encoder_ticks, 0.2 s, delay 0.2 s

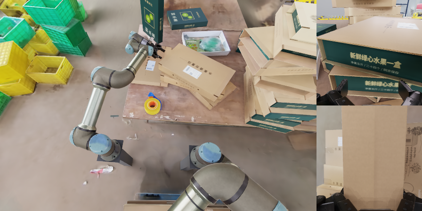R joints 230 -67 85 -123 -76 -132, -664 -32 497, -34 -3 -94, 94 7 -34, 74. L joints 75 -24 32 -102 -156 -93, 822 -6 460, -22 -89 -40, -97 24 1, 87. Camera -170 -31 1363, 47 3 -88, 7 -100 0
4663,1284,3014,651,1186,549,74,2899,1778,2417,885,271,989,87

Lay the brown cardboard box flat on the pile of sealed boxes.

4637,1250,3088,597,1213,527,34,2899,1778,2417,885,271,989,88
